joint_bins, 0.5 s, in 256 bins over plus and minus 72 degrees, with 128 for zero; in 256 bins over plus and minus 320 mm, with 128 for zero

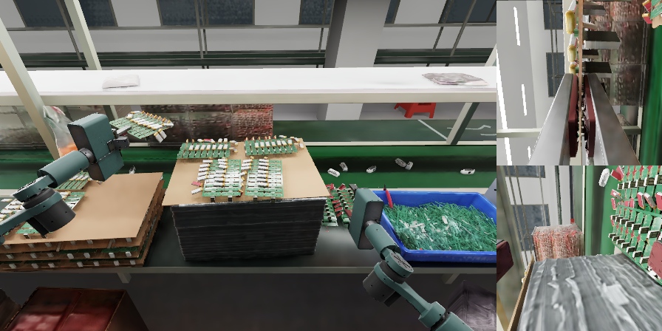R joints 126 -85 52 75 -39 -41 -27, 729 -323 190, 98 -3 -22, -22 1 -98, 85. L joints 22 55 -30 -85 3 29 23, 777 354 421, 97 -25 -2, -2 1 -100, 2. Base. Camera 157 1 715, 83 1 -56, 0 -100 -1

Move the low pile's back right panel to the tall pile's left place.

128 128 128 128 128 128 128 255 95 107 159 122 77 94 145 0 128 128 128
